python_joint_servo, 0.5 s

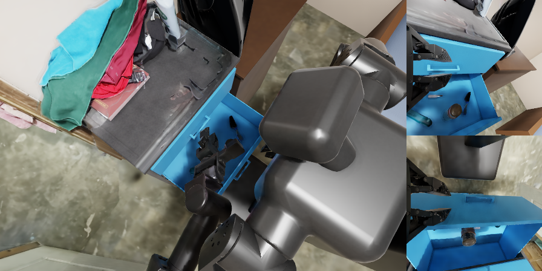R joints -10 -55 109 -115 4 45 -41, 35 -158 -263, 50 31 -81, 85 1 53, 30. L joints -17 55 -74 -145 -21 47 -13, 272 -15 -48, 45 -62 -64, -82 0 -58, 30. Camera 135 201 835, 16 -21 -96, -79 -61 0
right.servo_j([-0.170, -0.963, 1.907, -2.012, 0.066, 0.788, -0.722])
right.gripper.move(0.030)
left.servo_j([-0.288, 0.959, -1.286, -2.525, -0.364, 0.824, -0.228])
left.gripper.move(0.030)

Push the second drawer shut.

right.servo_j([-0.208, -0.962, 1.893, -2.006, 0.059, 0.776, -0.682])
